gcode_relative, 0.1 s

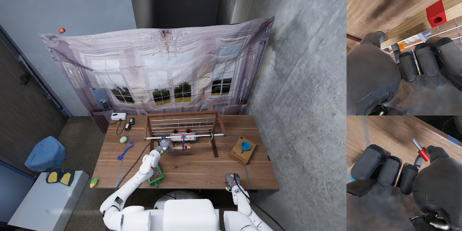R 303 -325 63, -8 -14 -99, -95 30 3, 13, tips -45 -156 228, -46 -177 230, -17 -147 130, 6 -146 128, 25 -145 122. L 536 62 176, 9 -25 -97, 100 6 7, 16, tips -75 152 217, -76 177 217, -37 148 124, -17 150 124, 3 154 118. Camera -89 39 1346, 63 2 -77, 0 -100 -3

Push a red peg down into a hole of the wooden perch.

T1 G91 G1 X-0.2 Y0.8 Z0.8 A0.2 B-0.1 C0.1 S0.0
T2 G91 G1 X0.0 Y0.0 Z0.0 A0.0 B0.0 C0.0 S0.0
